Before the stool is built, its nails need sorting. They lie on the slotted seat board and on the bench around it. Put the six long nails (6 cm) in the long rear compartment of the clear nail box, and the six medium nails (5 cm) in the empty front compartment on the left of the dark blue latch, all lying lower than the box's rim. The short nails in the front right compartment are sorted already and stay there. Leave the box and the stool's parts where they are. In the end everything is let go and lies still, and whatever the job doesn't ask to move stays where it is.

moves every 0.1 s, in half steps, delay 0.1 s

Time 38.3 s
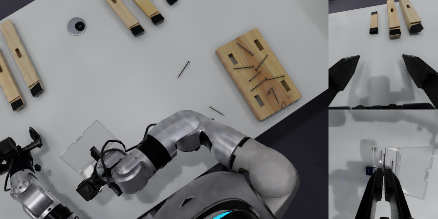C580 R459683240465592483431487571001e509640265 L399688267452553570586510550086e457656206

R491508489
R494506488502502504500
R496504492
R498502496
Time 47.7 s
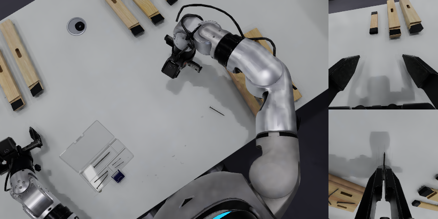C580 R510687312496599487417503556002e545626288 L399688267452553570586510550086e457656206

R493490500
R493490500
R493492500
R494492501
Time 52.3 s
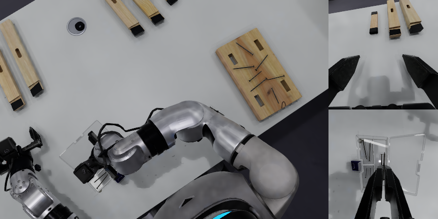C580 R456684250464592485432486572002e511637269 L399688267452553570586510550086e457656206

R498500496
R496500495
R496500495
hold
hold
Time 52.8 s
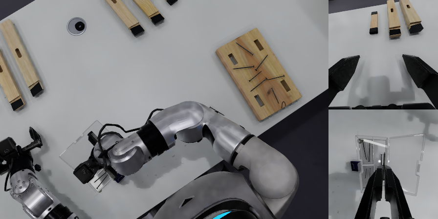C580 R456684250464592485433485572002e511638269 L399688267452553570586510550086e457656206

hold
R501510498
R501518498
R500526500
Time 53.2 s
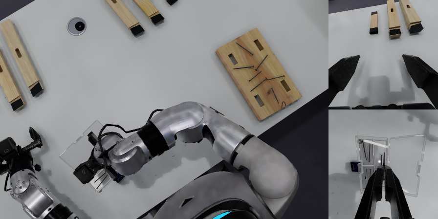C580 R456685250463592485433485572002e511638269 L399688267452553570586510550086e457656206

R502530501
R502524501
R502514501
R500508503503498500514
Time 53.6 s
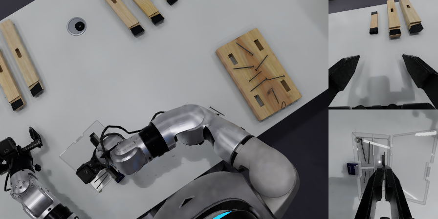C580 R456689249463592484433485572002e512640268 L399688267452553570586510550086e457656206

R502504501503498500507
R506476502
R511448505
R525450523
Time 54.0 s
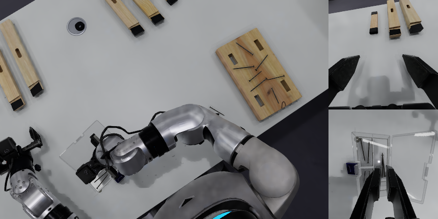C580 R456687250463592486432484572007e512640269 L399688267452553570586510550086e457656206

R538468543495502496500
R547484554495502496519
R547488551495500496519
R548492547494498498510
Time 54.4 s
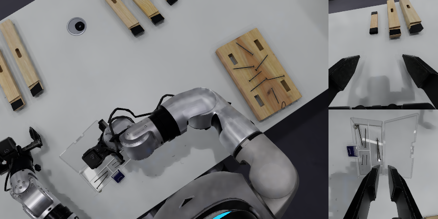C580 R463681259463592486434485573020e518636276 L399688267452553570586510550086e457656206

R548492547494498498500
R550492546494498498500
R550490546494498498500
R551492545494498498500
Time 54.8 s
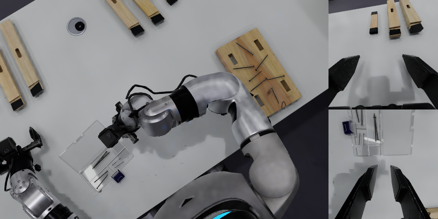C580 R472680270465592485434487574025e529634283 L399688267452553570586510550086e457656206

R551492545
R554492544
R557492544496498499500
R557492541
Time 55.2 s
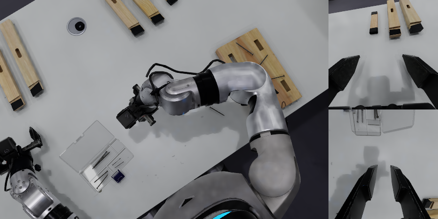C580 R482680280466593484435489575025e540631286 L399688267452553570586510550086e457656206

R557492541496500499500
R559494541
R562494540496500499500
R565494540
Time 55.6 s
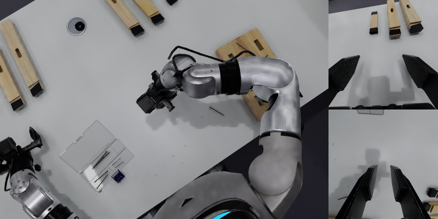C580 R494680287467593482435492575025e551628287 L399688267452553570586510550086e457656206

R563494539496502499500
R566494535
R567494534496502499500
R569494531
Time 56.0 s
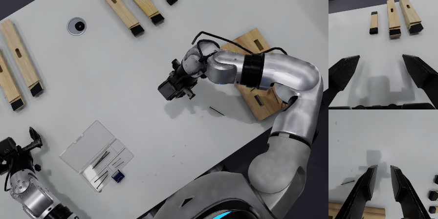C580 R506680294469593481435494576025e561625285 L399688267452553570586510550086e457656206

R570494529494502501500
R573494526
R574494524496504502500
R574496521
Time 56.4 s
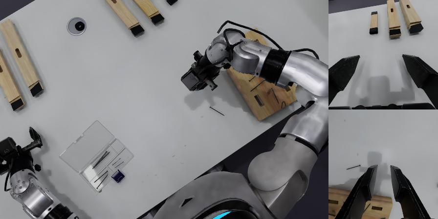C580 R519680298470593479435496576025e568622281 L399688267452553570586510550086e457656206

R575496520497504500500
R576496518
R577496516497504500500
R579496513497506500500
